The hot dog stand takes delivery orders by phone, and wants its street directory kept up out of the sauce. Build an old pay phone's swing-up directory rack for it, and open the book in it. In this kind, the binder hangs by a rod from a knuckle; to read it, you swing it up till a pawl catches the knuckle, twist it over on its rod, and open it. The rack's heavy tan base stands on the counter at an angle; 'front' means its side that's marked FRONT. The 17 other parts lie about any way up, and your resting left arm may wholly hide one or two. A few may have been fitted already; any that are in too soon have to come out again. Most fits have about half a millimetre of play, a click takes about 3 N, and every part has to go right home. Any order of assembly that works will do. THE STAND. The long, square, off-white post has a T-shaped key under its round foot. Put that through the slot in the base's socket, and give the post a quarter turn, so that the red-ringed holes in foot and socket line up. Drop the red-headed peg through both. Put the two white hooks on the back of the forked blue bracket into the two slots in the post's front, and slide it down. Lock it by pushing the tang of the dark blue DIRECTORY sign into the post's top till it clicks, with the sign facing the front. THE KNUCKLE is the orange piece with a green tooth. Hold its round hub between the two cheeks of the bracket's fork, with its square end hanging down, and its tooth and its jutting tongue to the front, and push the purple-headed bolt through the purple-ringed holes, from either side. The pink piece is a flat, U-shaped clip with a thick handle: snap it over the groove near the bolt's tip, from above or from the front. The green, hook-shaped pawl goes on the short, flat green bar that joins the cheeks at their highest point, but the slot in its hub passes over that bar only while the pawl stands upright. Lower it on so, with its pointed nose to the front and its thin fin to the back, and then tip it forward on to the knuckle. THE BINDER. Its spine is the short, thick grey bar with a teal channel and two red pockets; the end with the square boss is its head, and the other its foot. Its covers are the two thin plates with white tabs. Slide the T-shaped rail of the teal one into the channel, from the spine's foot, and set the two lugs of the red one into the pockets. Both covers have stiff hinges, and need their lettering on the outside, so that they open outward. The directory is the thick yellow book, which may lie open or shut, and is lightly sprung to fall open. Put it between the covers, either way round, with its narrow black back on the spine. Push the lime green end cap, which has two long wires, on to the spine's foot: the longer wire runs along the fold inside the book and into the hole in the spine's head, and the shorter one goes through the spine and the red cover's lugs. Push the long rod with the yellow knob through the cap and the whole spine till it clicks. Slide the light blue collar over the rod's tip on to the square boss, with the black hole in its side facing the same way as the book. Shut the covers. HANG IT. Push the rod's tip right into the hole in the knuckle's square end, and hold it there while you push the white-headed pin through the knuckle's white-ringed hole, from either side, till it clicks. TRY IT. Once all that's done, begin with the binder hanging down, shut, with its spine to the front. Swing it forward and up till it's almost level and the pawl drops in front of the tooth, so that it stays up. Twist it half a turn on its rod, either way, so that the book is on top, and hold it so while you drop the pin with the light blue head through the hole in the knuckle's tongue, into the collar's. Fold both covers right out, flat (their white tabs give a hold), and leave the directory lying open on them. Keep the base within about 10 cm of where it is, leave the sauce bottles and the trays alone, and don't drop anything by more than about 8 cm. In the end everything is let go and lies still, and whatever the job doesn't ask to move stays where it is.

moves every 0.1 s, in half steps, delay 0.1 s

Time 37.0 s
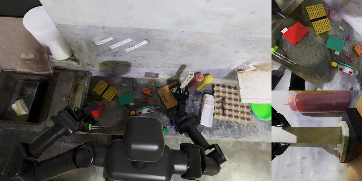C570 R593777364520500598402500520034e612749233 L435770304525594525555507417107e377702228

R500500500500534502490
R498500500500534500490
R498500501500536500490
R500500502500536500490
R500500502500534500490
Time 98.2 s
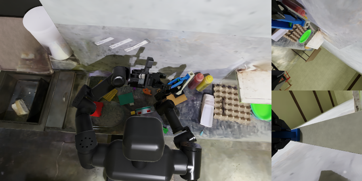C570 R586740358562428532454500589014e578760261 L557713339599517496507442419107e431727308

R502510500
R502508500
R502508500
R502510500
R502510500
R502508500
R502508500
R502510500
R502510500
R502508500
R502508500
R502510500
R502510500
R504508501
R506506501498504501490
R506506501
R506506501
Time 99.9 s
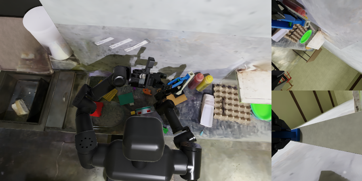C570 R586740358562428532454500589014e578760262 L558713339598518496507443418107e432726308

R506506501
R506506501497502503490
R506506501
R506506501
R506506501
R506506501
R506506501
R506506501497502503490
R506506501
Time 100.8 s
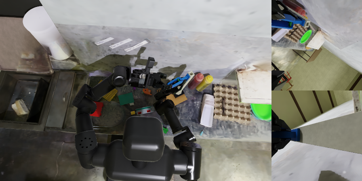C570 R586740358563429532455500589014e578760262 L558713339598518496507443418107e432726308

R506506501
R506506501
R506506501
R506506501
R506506501
R506506501
R506506501
R506506501
R506506501
R506506501
R506506501
R506506501
R506506501
R506506501
R502506500
R500506498
R500508498
R500510500
R500510500498500500490
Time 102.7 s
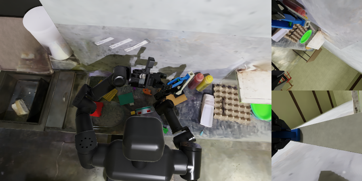C570 R586740358563429532455500589014e577760262 L558713339598518496507443418107e432726308

R500510500
R500510500
R500510500
R500510500
R500510500
